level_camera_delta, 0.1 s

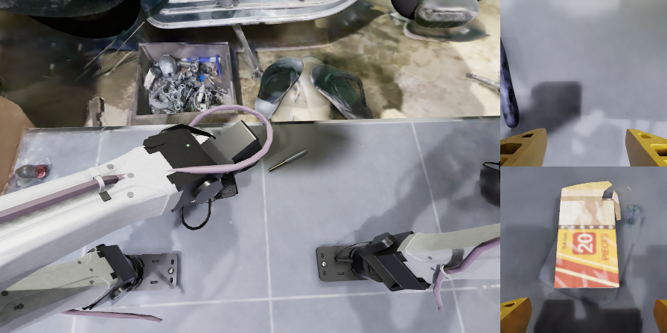R 624 514 120, 67 72 -20, -28 -1 -96, 85. L -79 505 114, -8 98 17, 97 4 23, 53. Camera 719, 2 95 30, 100 -2 0

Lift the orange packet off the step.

R518514501499498501499 L464492509502500498501
